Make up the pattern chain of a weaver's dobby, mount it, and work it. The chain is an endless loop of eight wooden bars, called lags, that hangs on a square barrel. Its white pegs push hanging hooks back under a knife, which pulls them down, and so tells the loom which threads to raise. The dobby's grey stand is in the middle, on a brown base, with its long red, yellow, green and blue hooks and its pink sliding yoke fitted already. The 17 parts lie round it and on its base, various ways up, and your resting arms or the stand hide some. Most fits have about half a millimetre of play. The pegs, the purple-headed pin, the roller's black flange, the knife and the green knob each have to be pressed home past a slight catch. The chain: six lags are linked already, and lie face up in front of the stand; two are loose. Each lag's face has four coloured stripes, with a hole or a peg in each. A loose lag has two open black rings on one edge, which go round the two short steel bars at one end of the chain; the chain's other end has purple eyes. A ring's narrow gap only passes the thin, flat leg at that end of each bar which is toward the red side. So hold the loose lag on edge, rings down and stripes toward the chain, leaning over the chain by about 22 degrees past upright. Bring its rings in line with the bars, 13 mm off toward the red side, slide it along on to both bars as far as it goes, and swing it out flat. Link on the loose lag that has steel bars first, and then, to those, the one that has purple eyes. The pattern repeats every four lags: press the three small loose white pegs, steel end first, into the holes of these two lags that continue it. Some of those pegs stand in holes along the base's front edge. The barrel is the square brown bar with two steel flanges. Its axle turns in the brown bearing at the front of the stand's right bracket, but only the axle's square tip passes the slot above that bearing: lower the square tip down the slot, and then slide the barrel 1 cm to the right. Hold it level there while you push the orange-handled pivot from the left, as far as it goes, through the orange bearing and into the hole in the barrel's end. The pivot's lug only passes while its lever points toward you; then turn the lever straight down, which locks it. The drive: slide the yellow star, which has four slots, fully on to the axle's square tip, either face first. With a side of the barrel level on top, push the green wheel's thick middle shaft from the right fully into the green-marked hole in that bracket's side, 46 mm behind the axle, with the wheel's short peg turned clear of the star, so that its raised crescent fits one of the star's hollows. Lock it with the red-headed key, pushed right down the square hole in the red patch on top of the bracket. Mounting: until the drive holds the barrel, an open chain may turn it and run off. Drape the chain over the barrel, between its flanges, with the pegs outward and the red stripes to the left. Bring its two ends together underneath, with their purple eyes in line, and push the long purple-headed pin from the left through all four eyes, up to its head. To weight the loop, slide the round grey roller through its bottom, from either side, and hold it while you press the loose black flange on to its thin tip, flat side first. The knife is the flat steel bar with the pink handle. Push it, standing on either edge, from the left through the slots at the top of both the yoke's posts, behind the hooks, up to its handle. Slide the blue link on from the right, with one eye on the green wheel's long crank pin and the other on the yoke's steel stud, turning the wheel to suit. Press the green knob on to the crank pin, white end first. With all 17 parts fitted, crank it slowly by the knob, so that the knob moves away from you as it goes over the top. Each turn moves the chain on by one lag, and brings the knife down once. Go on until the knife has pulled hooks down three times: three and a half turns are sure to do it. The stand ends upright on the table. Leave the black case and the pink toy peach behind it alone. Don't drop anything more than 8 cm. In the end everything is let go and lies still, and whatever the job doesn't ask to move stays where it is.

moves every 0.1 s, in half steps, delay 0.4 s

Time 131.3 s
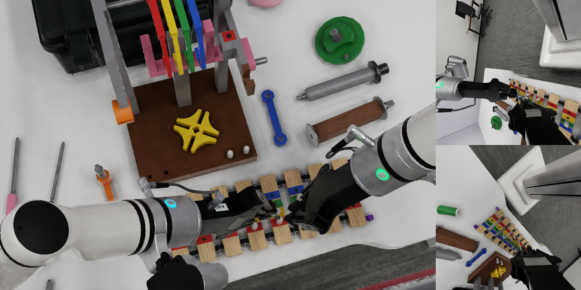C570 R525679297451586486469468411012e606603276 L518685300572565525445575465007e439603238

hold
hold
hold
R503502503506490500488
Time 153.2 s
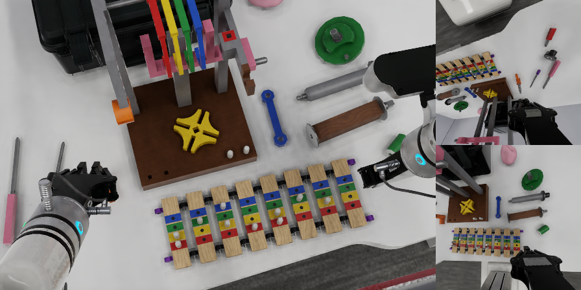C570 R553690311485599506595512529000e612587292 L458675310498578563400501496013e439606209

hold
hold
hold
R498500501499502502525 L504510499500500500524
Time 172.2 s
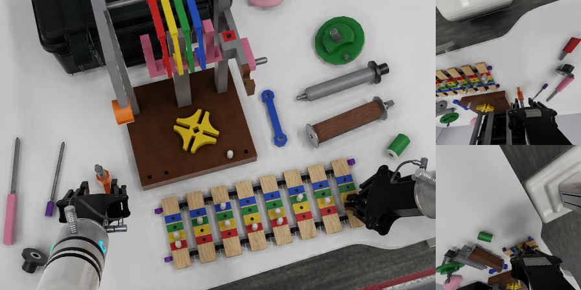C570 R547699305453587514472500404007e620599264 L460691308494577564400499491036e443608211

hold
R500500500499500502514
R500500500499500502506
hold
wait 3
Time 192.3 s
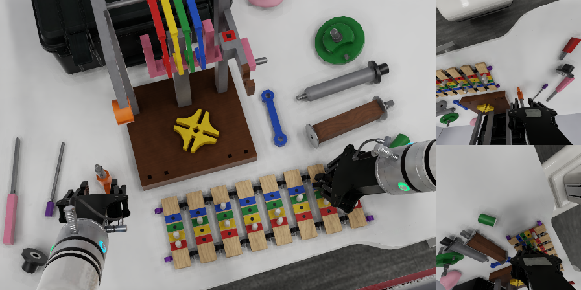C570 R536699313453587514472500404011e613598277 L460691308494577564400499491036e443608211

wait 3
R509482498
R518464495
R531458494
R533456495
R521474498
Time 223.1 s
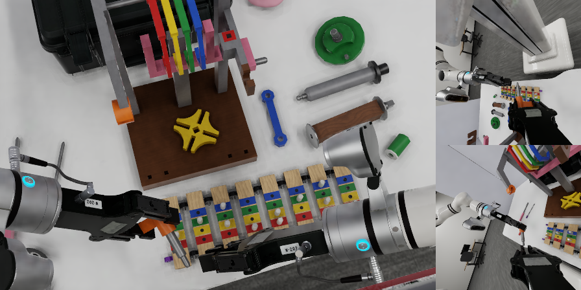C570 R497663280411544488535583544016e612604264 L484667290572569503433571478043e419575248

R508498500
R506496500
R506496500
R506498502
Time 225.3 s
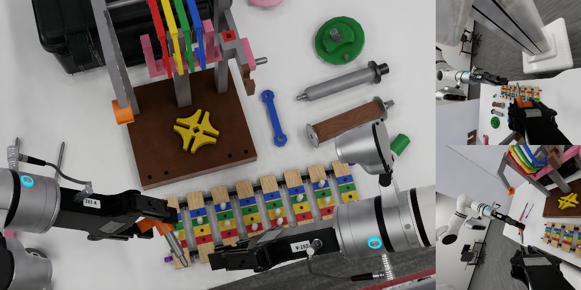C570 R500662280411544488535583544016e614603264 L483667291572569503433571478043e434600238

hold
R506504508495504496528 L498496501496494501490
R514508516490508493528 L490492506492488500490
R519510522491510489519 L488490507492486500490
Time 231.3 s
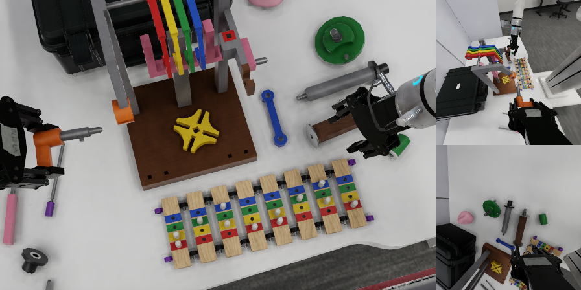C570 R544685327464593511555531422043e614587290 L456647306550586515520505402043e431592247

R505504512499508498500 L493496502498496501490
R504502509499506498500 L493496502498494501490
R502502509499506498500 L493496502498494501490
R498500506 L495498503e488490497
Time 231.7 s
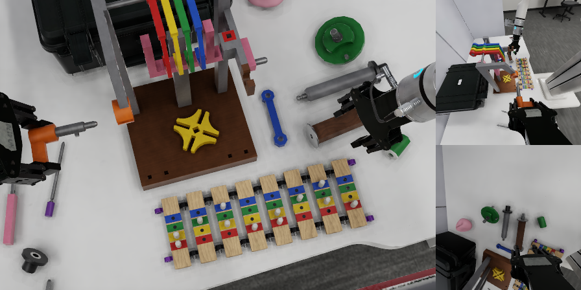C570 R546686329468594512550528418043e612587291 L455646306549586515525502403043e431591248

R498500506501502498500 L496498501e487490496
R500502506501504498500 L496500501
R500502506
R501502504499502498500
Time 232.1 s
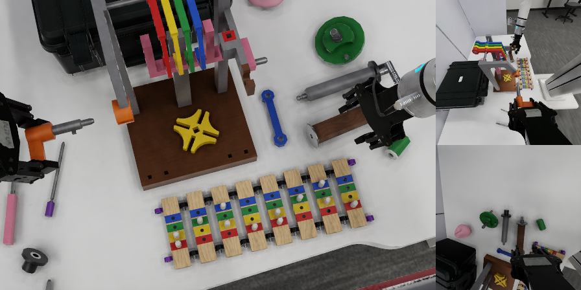C570 R547687331470595512546526415043e611588292 L454646307548587514528500404043e430590248

R500500506499504498500
R496500505
R499500504500502500500
R500500506500504500500
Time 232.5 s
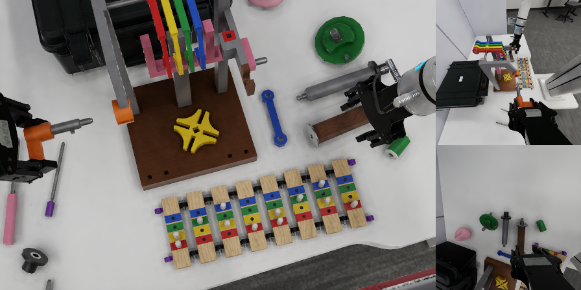C570 R548688332472595513545525414043e611588292 L454646307548587514528500404043e429589248

R500500506
R499502504499504498500
R499502504
R496500505501502498500
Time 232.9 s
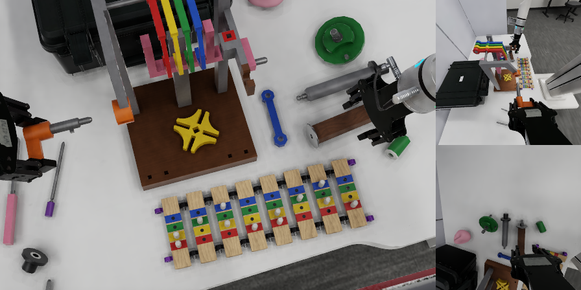C570 R549688333473595513542524413043e610588293 L453646307548587515528501404043e429589248

R500500506
R497500503500502500500
hold
R496498501
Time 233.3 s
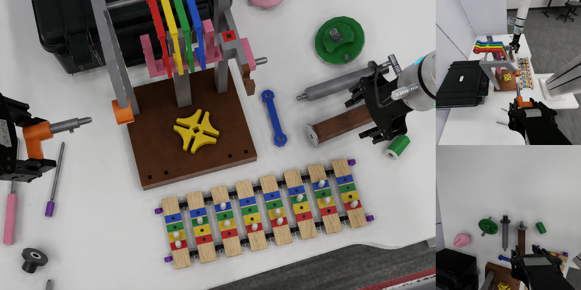C570 R550688334475596513540522411043e609588293 L453646307548587515528501404043e429589248

R496498501
R496498501
R496498501
R496498501
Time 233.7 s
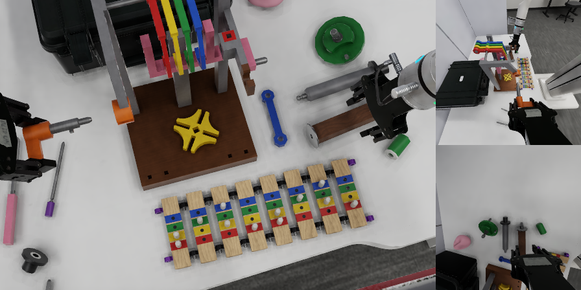C570 R550689334475596513539522411043e609588293 L453646307548587515528501404043e429589248

R496498501
R498500501
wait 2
R495508503
R491516504
R489520503
R489518501
R492516500
R492514500
R494512500
R494512500
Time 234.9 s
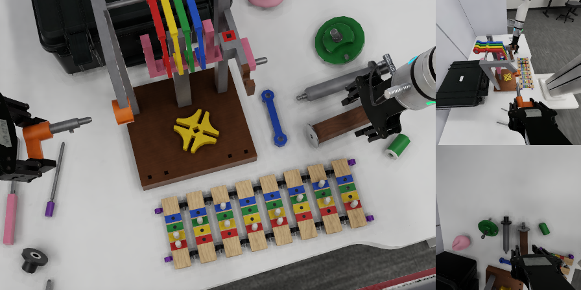C570 R549691335475596513539522411043e606589294 L453646307548587515528501404043e429589248

R496512501
R496510499498498499500
R496508501
R496508501
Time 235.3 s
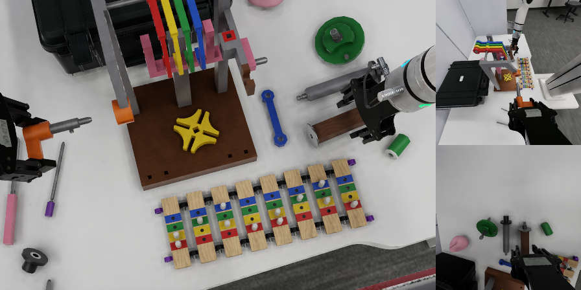C570 R548694336475596513539522411043e604591294 L453646307548587515528501404043e429589248

R496508499
R496506499
R496506501
R498506501
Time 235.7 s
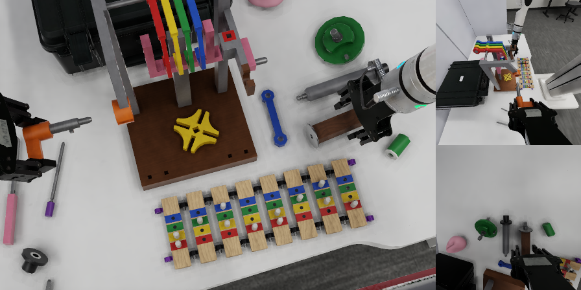C570 R547696336475596512540522411043e602591294 L453646307548587515528501404043e429589248

R498506499
R498506499
R498506499
R498506499
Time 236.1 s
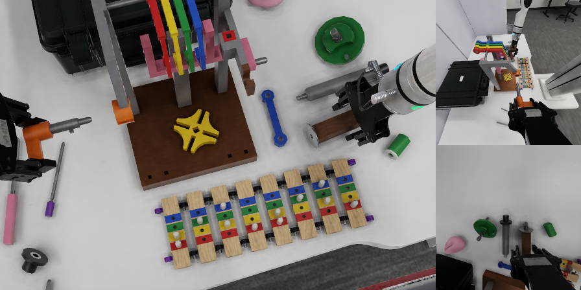C570 R547697336475596512540522411043e601592294 L453646307548587515528501404043e429589248

R498506501
R498506501
R498506499
R498506499
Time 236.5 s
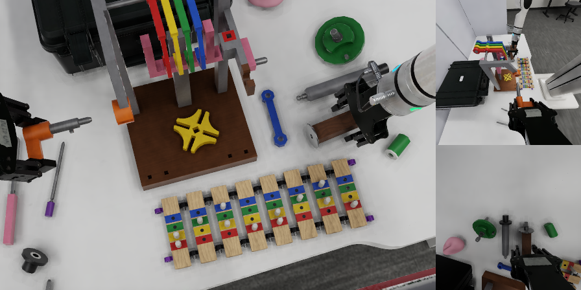C570 R547698336475596512540522411043e600592294 L453646307548587515528501404043e429589248

R498504499
hold
R498500499500500500469
R498500499500500500469
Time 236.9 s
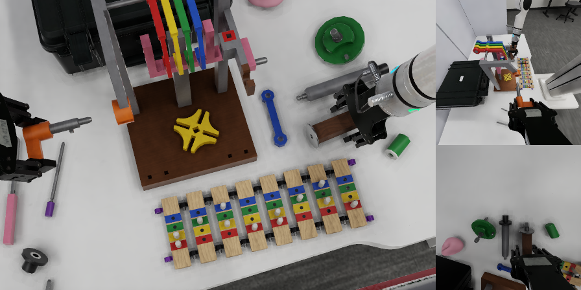C570 R547700336475596512540522411043e599593294 L453646307548587515528501404043e429589248

R498500499500500500479
R500500500500500500486
R500500500502500501486
R500500500502500501486
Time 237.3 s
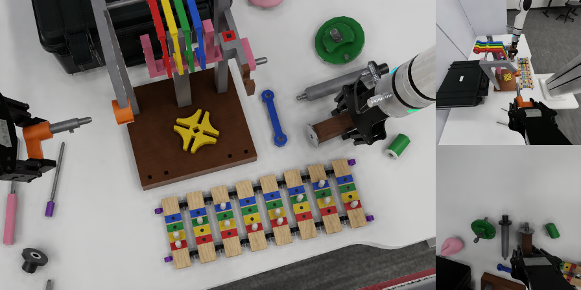C570 R546700336475596512540521411031e599593294 L453646307548587515528501404043e429589248

hold
hold
hold
hold
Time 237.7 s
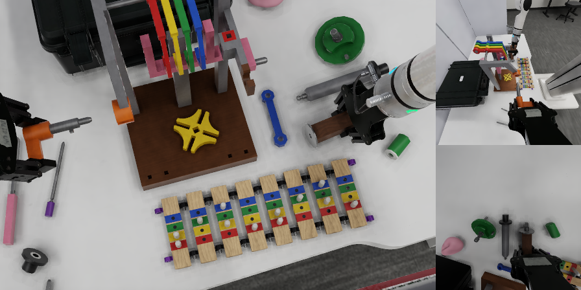C570 R546700336475596513540522411027e599593293 L453646307548587515528501404043e429589248

hold
hold
R500488500 L504500501
R501476498 L506500502
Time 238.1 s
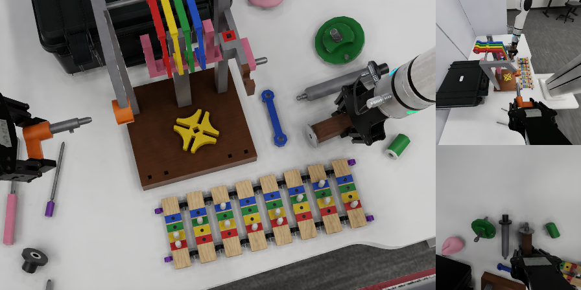C570 R546700336475596513540522411027e600593293 L453646307548587515528501404043e429589248

R502470499 L508500502
R504472499 L510500503
R504472499 L512500503
R504470499 L512500503
R504478501 L508500502499502502490
R497482495 L507500504
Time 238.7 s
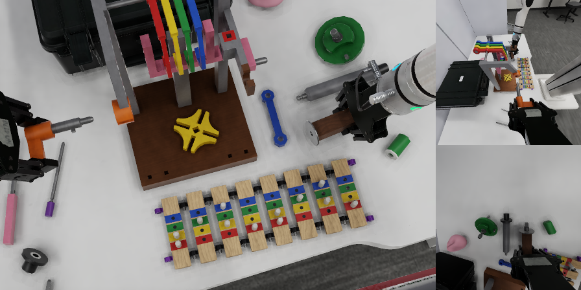C570 R546695336475596513539522411027e602591294 L454646307548587515529500404043e429589248

R491480489 L507500504
R485478485 L508500502
R489478487 L508500502
R487478486501500498490 L510500503
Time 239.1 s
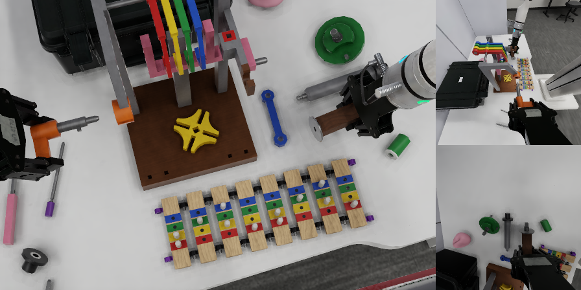C570 R546690335475596513539522411027e605589295 L455646307547587514528500404043e430590248

R487478488 L510500503
R485476487500500500490 L510500503
R487476488 L508500502
R487476488 L506500502
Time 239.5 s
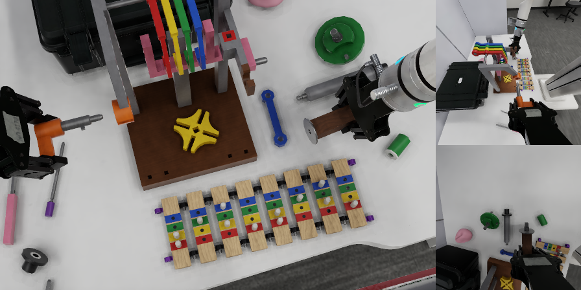C570 R544686332475596513539522410027e606588295 L457646308547587514528500404043e430590249

R485478487 L503500503
R482476489500500500490e494506498 Le494494500
R482476489e494506498 Le492494498
R482480484500502500490
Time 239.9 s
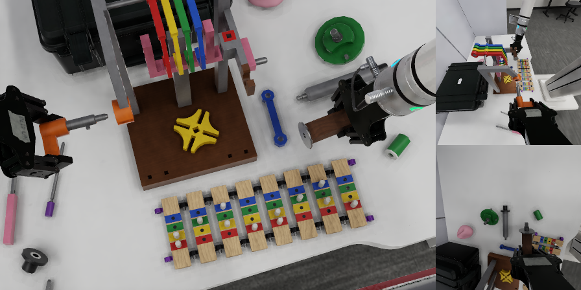C570 R541682329475596513538522410027e607587295 L458646308547587514528500404043e431590249

R485482481
R482478484
R481478486
R488484492
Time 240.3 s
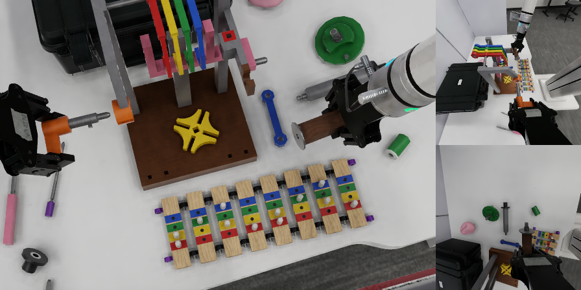C570 R538677327476596513537522410027e606587296 L458646308547587514528501404043e430590249

R488484492502500501490
R487482488
R481478486
R479478486500500500490
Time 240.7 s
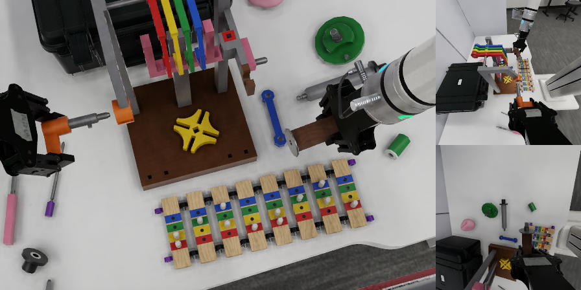C570 R535674323476596513537521410027e605587296 L458646308547587514528500404043e430589249

R481476486
R482476484
R481478486502500501490
R481478486
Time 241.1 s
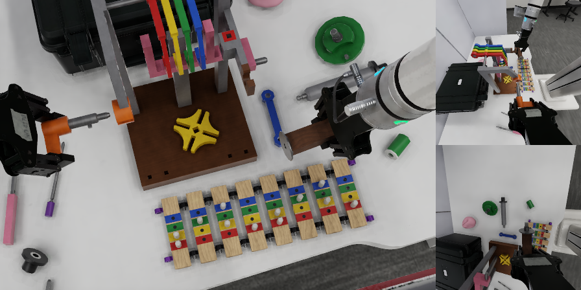C570 R533670321476596514536522409027e604587297 L458646308547587514528500404043e430589249

R486486492
R486484492499500502490
R485480487
R482478484
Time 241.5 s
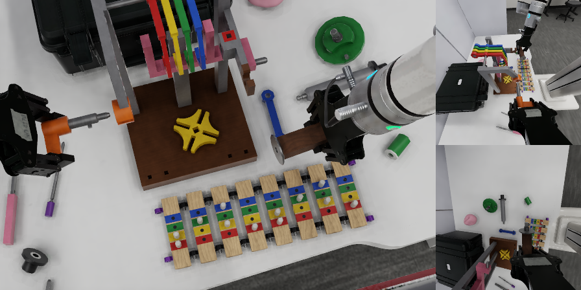C570 R530666318476596514535522409027e602586298 L458646308547587514528500404043e430589249

R482478484500500500490
R482478484
R480476482
R482476484
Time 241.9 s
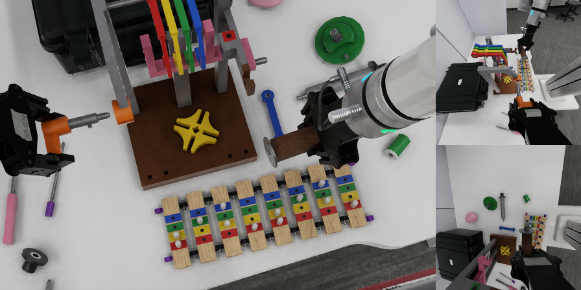C570 R528663316476596514534522409027e600586299 L458646308547587514528500404043e430589249

R482478484500500500490e477506502
R486486490e484508500
R484486489
R482482489
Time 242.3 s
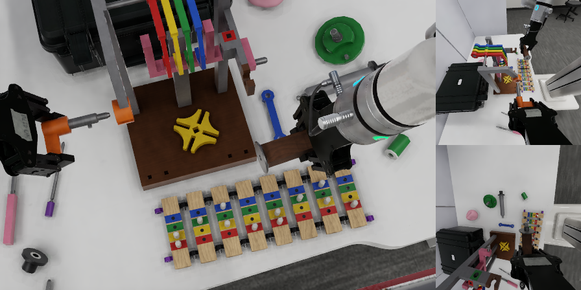C570 R525659313476596514534522408027e597586300 L458646308547587514528500404043e430589249

R479478486502500501490
R479478486
R479476488500500500490
R477476487
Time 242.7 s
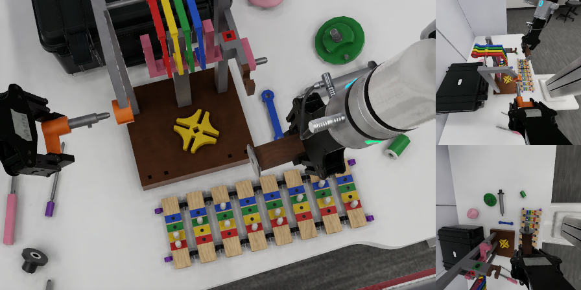C570 R522656311476596515533522408027e593586301 L458646308547587514528500404043e430589249

R477478485
R479478486499500502490
R477480493
R473482499
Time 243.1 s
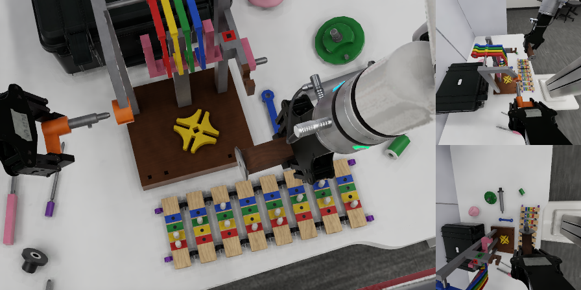C570 R519651308477596515532522408027e589585303 L458646308547587514528500404043e430589249

R472484503502502501490
R472484503
R472484503
R472484503
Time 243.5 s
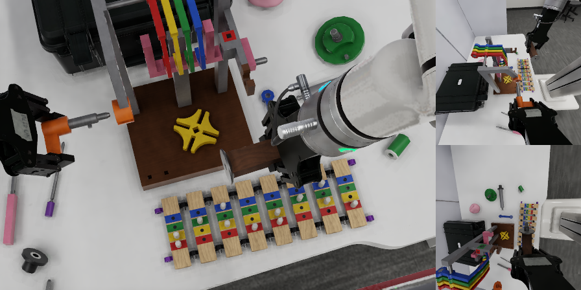C570 R515647307476596515531522408027e584584304 L458646308547587514528500404043e430589249

R470484502
R472484503500502500490
R474486505
R474490509
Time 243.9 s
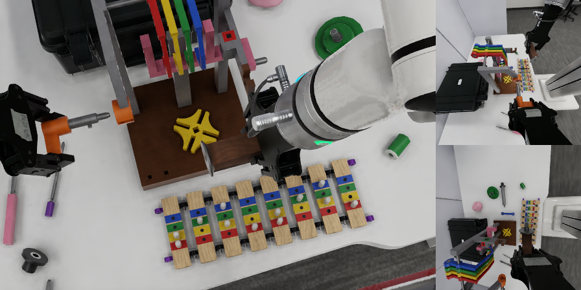C570 R509644308476596516530523407027e578582305 L458646308547587514528500404043e430589249

R473490513
R472490511e472496496
R470490510500500500490e470498496
R472492511
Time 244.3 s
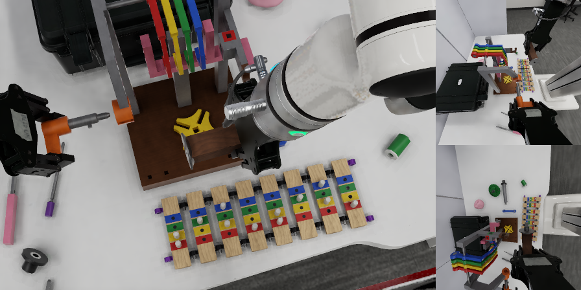C570 R505642309476596516529523407027e573580305 L458646308547587514528500404043e430589249

R474492511
R474492509500502500490
R482494505
R484496506
